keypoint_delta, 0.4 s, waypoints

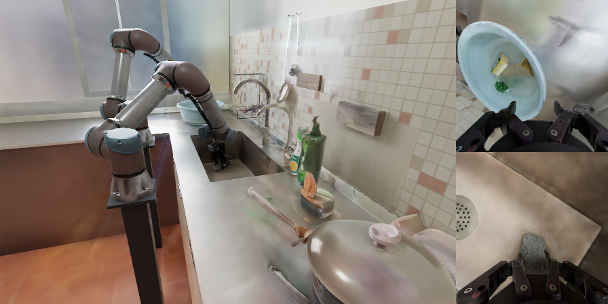R -54 686 1405, 0 100 0, -75 0 67, 52. L -312 330 1959, 51 86 3, -61 34 72, 88. Camera 701, 0 38 92, 100 0 0

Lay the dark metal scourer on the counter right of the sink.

R501497500465500530535500467 L500499500500500501499501500
